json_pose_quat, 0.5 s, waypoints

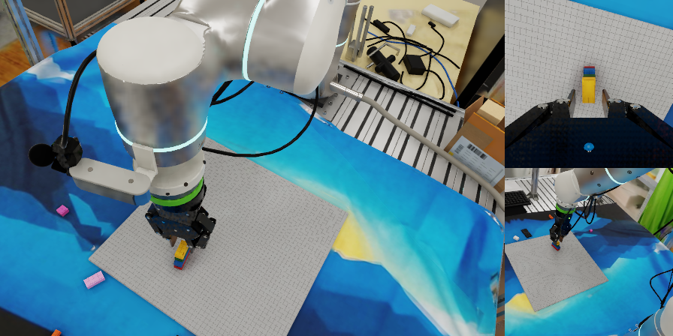R 611 2 56, 0 0 -100, 21 -98 0, 33. Camera 845 200 689, -57 -22 -79, -48 87 10
{"arm": {"position": [0.611, 0.002, 0.056], "rotation": [0.002, -0.995, -0.103, -0.001], "gripper": 0.033}}

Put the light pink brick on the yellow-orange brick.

{"arm": {"position": [0.612, 0.002, 0.084], "rotation": [0.003, -0.995, -0.103, -0.002], "gripper": 0.034}}
